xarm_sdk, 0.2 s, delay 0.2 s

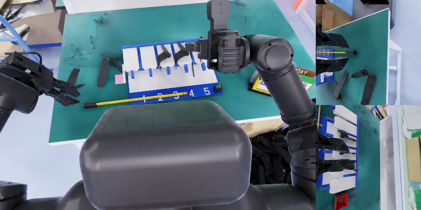R 545 -160 231, 74 17 -65, 14 -99 -9, 23. L 458 291 75, 4 -49 -87, 100 7 0, 30. Camera 5 4 775, 50 -4 -87, -7 -100 0
right.set_servo_cartesian([545.5, -160.3, 231.5, -171.9, -48.9, 2.2])
right.set_gripper_position(183)
left.set_servo_cartesian([457.6, 290.7, 74.8, 179.8, 29.6, 94.2])
left.set_gripper_position(238)

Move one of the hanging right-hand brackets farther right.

right.set_servo_cartesian([569.9, -144.9, 206.3, -172.1, -41.1, 6.4])
right.set_gripper_position(195)
left.set_servo_cartesian([457.9, 290.8, 74.8, 179.8, 29.6, 94.2])
left.set_gripper_position(246)
